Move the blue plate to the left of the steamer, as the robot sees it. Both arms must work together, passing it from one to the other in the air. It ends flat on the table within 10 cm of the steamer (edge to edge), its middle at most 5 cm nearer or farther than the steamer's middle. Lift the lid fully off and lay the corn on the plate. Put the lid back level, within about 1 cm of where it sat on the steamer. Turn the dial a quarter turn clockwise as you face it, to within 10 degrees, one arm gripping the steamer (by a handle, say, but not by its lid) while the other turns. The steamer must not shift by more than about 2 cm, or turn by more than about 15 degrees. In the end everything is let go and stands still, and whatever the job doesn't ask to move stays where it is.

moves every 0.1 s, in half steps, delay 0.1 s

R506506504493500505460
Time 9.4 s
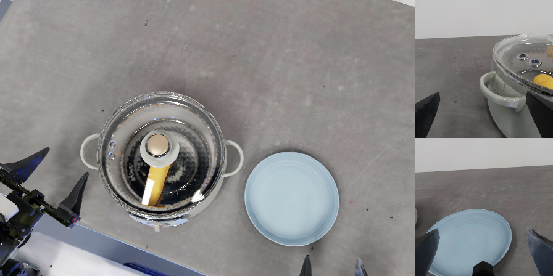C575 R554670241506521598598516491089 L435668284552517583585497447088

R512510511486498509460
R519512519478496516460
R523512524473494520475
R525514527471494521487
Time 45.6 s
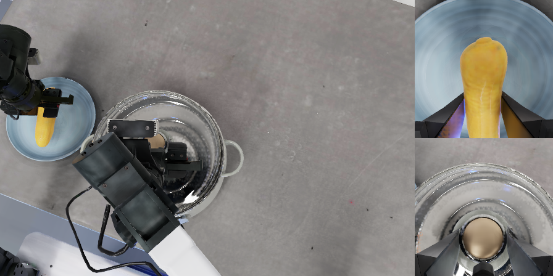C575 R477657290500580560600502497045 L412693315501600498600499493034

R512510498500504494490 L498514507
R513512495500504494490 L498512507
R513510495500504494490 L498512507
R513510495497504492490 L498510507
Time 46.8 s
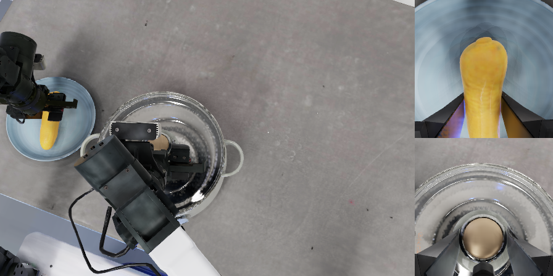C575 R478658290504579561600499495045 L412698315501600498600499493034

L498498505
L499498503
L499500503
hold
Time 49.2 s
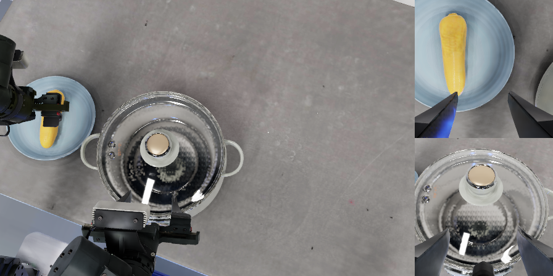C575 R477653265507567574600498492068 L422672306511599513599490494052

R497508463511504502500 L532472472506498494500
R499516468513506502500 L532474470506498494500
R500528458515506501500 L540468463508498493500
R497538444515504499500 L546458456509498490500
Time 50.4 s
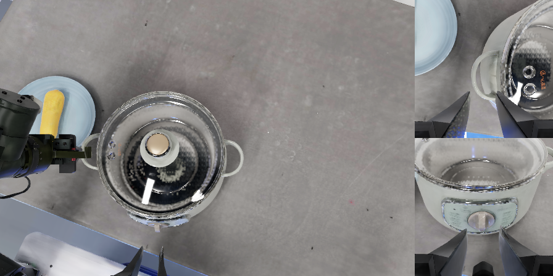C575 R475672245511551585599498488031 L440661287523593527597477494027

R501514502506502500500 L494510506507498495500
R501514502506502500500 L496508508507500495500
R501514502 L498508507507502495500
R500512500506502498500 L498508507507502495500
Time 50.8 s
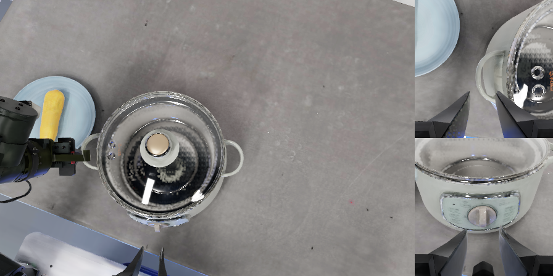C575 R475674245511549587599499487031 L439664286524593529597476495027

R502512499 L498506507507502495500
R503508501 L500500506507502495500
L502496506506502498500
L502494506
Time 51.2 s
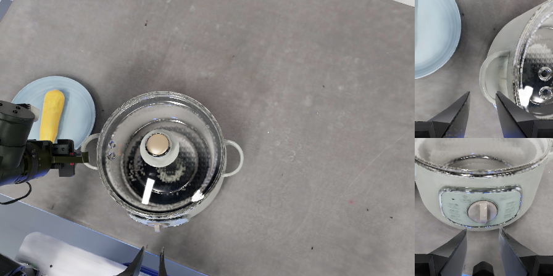C575 R475677245512547587599499487031 L438666287525592530597475495027

R503498501 L501496504
R504498501 L501496504
L501494504
L503496503
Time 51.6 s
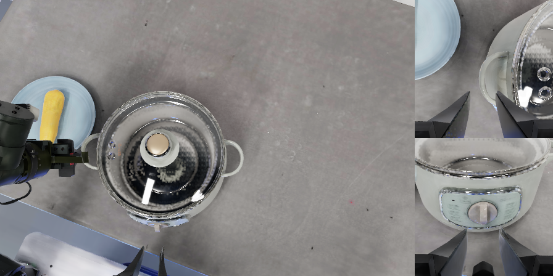C575 R475677245512547588599499487031 L438666287526592531597475494027

hold
hold
hold
hold
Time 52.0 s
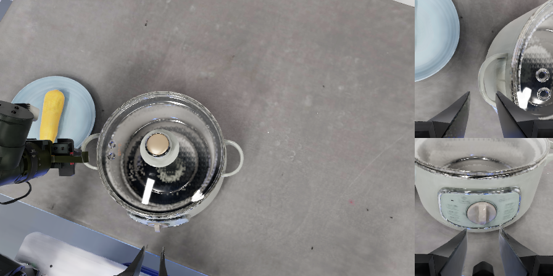C575 R475677245513546588599499486031 L438666287526591532597475494027

R501504508 L501510504
R500506517 L503522509
R499508522 L506532511
R498510520 L507534513
R497510516 L505530513
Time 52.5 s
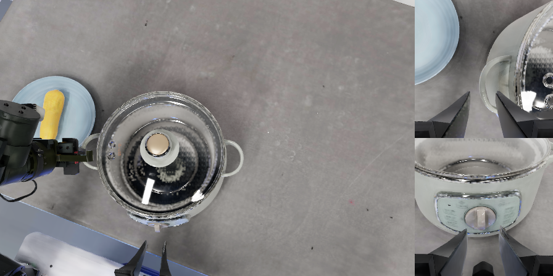C575 R476677248513546588599499486031 L439670289526591532597475494027

R496510514 L504524511
R494508508 L502512506
R494508506 L502510506
R496510508 L502514506
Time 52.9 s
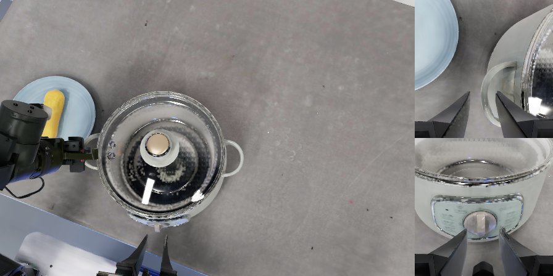C575 R476678250514545588599499486031 L439673290526591532596475494027

R497510510 L502516506
R497510510 L501516504
R495510510 L501510502500500500474
R495510510 L501504502500500500474
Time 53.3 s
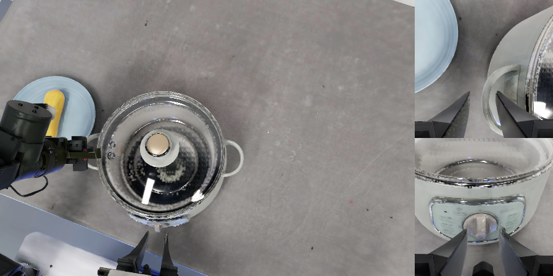C575 R476679252514545588599499485031 L440676291526591532596474493020

R496508506498498501479 L498502501500500500488
R496506501498498501479 L496504499499500503492
R496504499497498503489 L496504499499500503492
R500504500 L496504499499500503492
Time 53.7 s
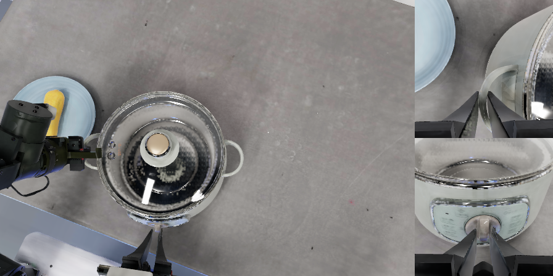C575 R476680253513545588599499486012 L441676291528591532596473493009

R500506500 L496504499
R500506500 L496502499
R500504500 L496502499
R500504500 L496502499
R500504500 L496502499
R500504500 L496502499
R500504500 L497502499
R500504500
L497502499
L497502499
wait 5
R501502502
R501502504
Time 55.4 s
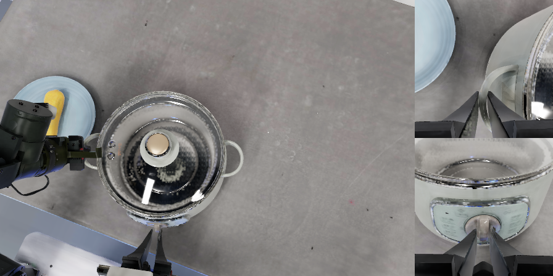C575 R475680253512546588599500486012 L440676291527591532596473493009

R501502504500500506500
R501502504502502516500
R501502504502504529500
R501502504501506540500
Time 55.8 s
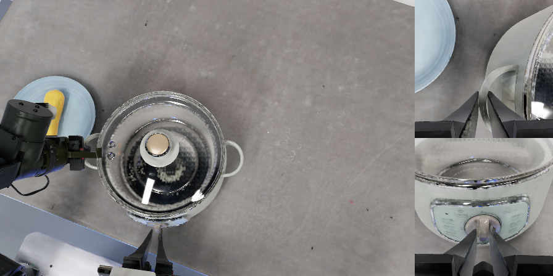C575 R475680253510546588599505486012 L440676291527591532596473493009

R499502504501506544500
R499502504502508546500
R499502504503508545500
R499502503503508545500
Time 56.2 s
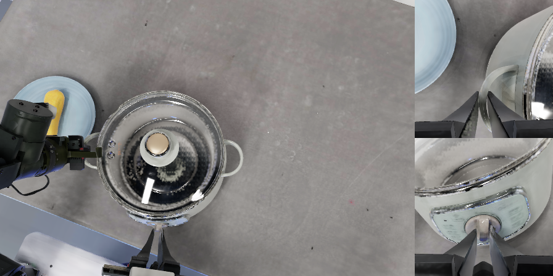C575 R476680253500546589593531483012 L440676292527591532596474493009

R499502503502506546500
R499502503502506546500
R499502503502506546500
R498500501502506546500
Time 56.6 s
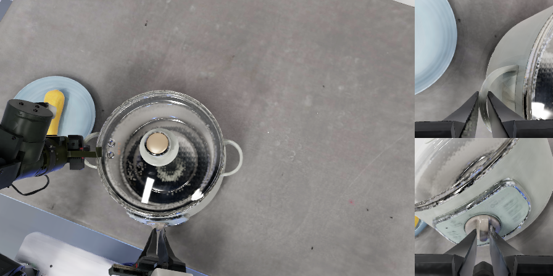C575 R476680253491543590580557481012 L440676292527591532596474494009

R498500501503506545500
R498500501503506545500
R498500501503504544500
R498498501501504544500
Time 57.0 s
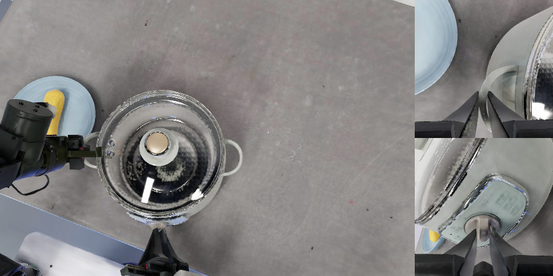C575 R476680254483537591560578479012 L440676292526591533596474494009

R496498501501506544500
R496498501503506545500
R498498501503506545500
R497496499503504545500 L503502497
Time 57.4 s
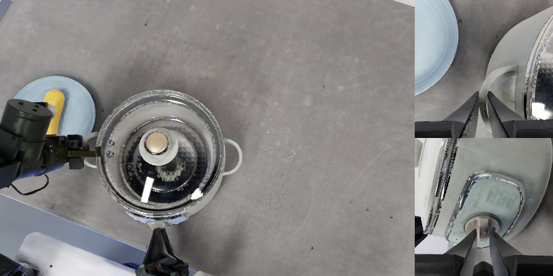C575 R476680254477530592535591479012 L440676292526591533596474494009

R497496499503506545500 L503502497
R496494501503506545500 L503500497
R496494499503504537500 L503500497
R497494499502502529500
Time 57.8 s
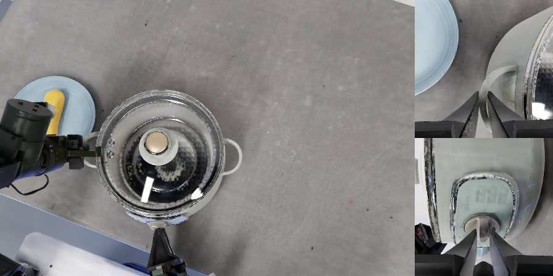C575 R476680254473522594511597480012 L440676292526591533596474494009

R497494499502502516500
R497494499501502508500
R497494499
R497494499
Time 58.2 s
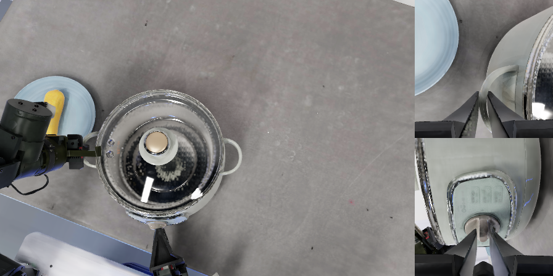C575 R476680254471519594499598480012 L440676292526591533596474494009

R497494499
R497496499
R497496499
R498494501
R498496501
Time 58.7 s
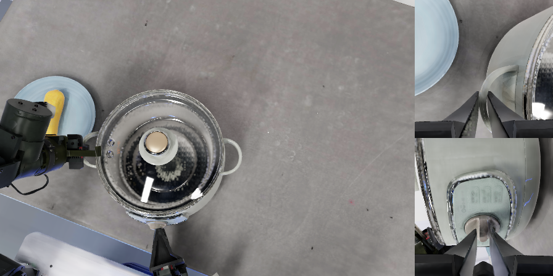C575 R476680254472519594499598480012 L440676292526591533597474494009

R498496501
R498496501
R500496500
R500496500
R500496500500500500517 L499502498500500500516
R500496500500500500517 L499502498500500500516
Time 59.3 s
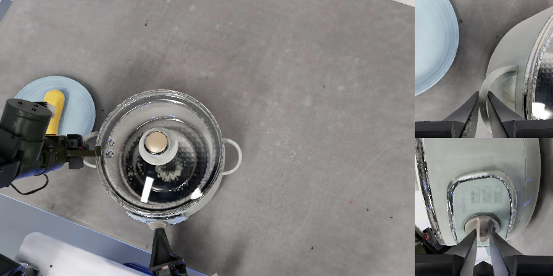C575 R476680254472519594499598480012 L440676292526591533596474494009

R502500499500500500510 L499500503502498499512
R504502499 L501492515506496498500
L503492514506498498500
L503492514506498498500
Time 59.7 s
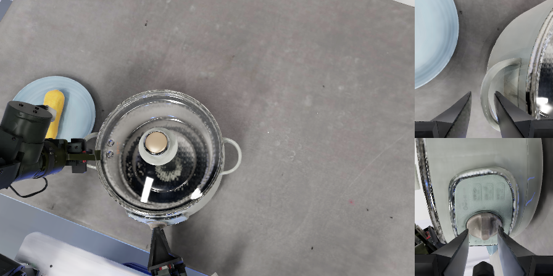C575 R475680254471519594499598480028 L439677290526592529596474494024

L502492512506498498500
R503498490500500500528 L498474505506498498500
R507496483500500500528 L493458498506498498500
R507490476500500500516 L483448489504500501536
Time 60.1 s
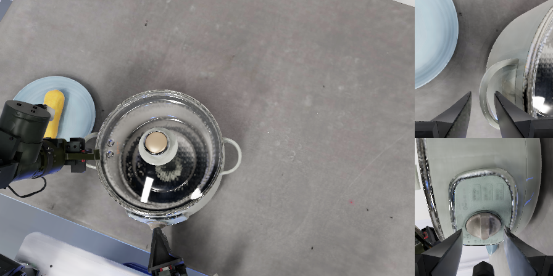C575 R476680253471519594499598480040 L439676290527592530596474494024

R507488476 L478452487503500501536
R507490478 L481458488500500500522
R507494483 L485466488
R506496487 L490474491
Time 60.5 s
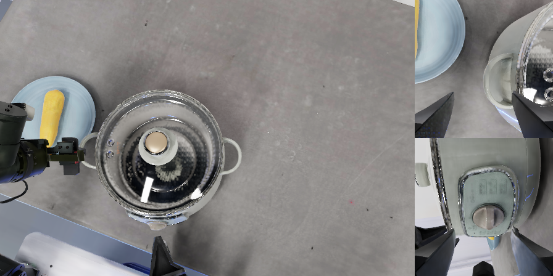C575 R477677249470519594498598480056 L435666288526591532597475495059

R505486485 L482472491
R507474478 L474466492
R505482485 L483476493
R504498494 L495490498
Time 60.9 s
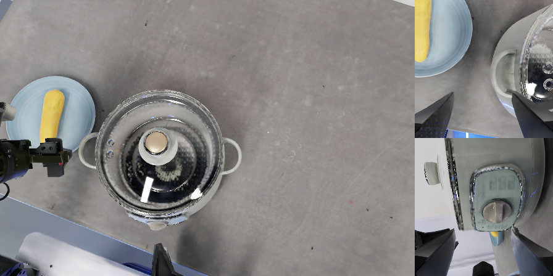C575 R478673246470518594498598480056 L431661286525591532597475496060

R501506497 L503496501
L503496503
L503494503
L503494503
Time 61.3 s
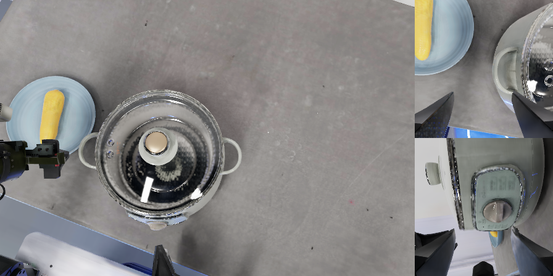C575 R478674245471519594498598480056 L431661285526592531597475495060

L503496503
hold
hold
hold
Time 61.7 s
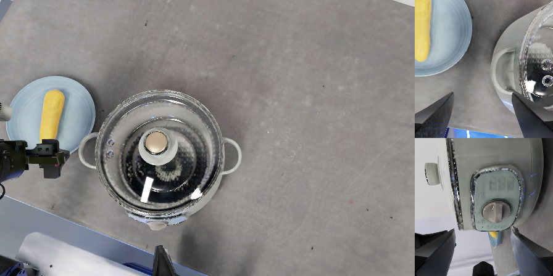C575 R478674245471519594499598480056 L431660286526591531596474494060

hold
hold
hold
hold
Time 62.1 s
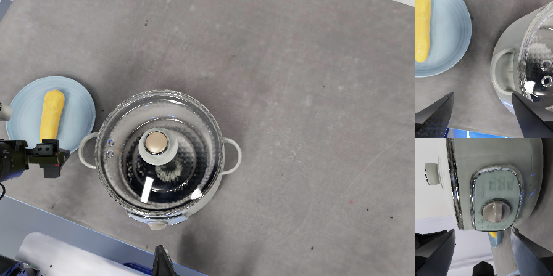C575 R478674245471519594499598480056 L431660286527591532596474494060

hold
hold
hold
hold
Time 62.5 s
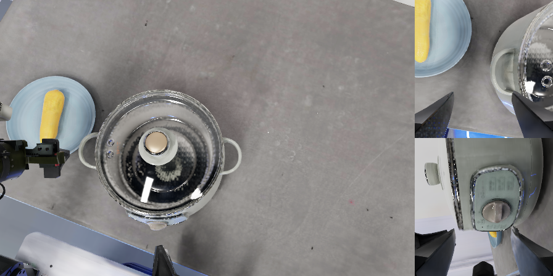C575 R478674245471519594499598480056 L431660286527591532596474494060

hold
hold
hold
hold
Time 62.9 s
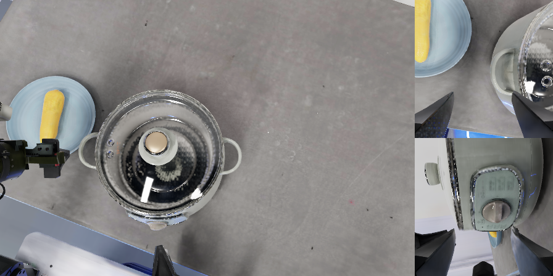C575 R478674245471519594499598480056 L431660286527591532596474494060

done
